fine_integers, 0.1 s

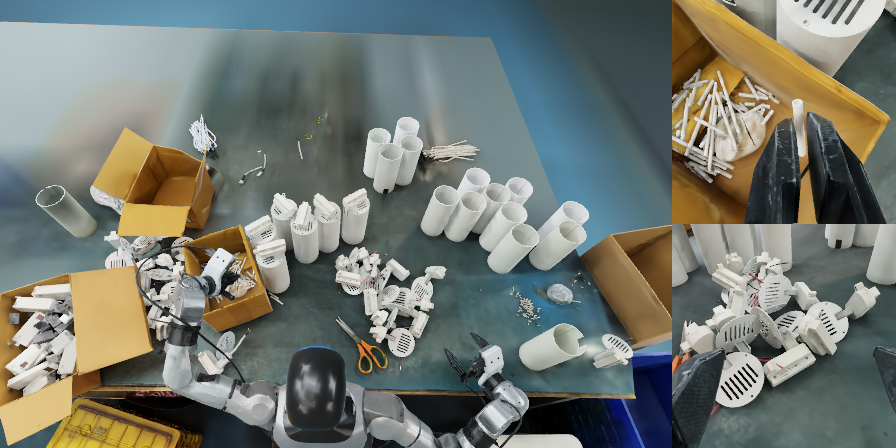R 167 -357 181, 84 46 -29, 46 -88 -6, 82. L 320 248 217, 57 -38 -73, -52 -85 4, 5. Camera -82 -12 1123, 54 -1 -84, 2 -100 3
16701,-35673,18115,-22292,-4956,-16349,8220,32029,24795,21679,26231,-7239,10244,464

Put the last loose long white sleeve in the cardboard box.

16697,-35674,18122,-22295,-4959,-16350,8220,36807,28629,16857,28374,-7720,9614,0
